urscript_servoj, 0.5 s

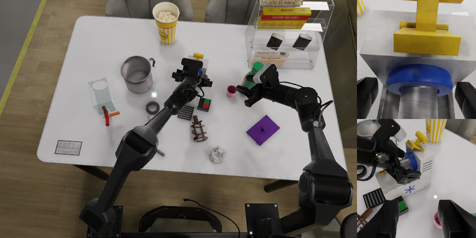R joints -5 102 -83 61 47 -81, 461 -176 241, 55 65 -53, 76 -65 0, 38. L joints -35 146 -129 31 36 -43, 575 -4 102, 75 -16 -65, -21 -98 0, 78. Camera 13 40 978, 38 1 -92, 6 -100 1
servoj([-0.0903, 1.7734, -1.4490, 1.0653, 0.8281, -1.4185]) # right
rq_move(147) # right
servoj([-0.6039, 2.5409, -2.2444, 0.5329, 0.6262, -0.7498]) # left
rq_move(34) # left

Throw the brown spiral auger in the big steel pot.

rq_move(145) # right
servoj([-0.6352, 2.3672, -2.1237, 0.4585, 0.7560, -0.7679]) # left
